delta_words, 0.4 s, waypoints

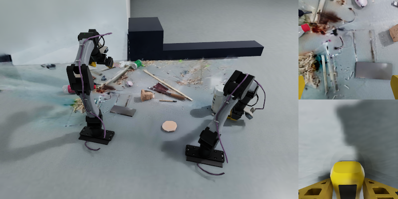R 534 837 932, -22 97 5, -27 -1 -96, 29. L -292 540 1080, 12 87 47, 97 -1 -23, 93. Camera 850, 0 60 80, 100 1 0

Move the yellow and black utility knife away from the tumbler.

R left 1 up 20 near 7 close 29 L right 0
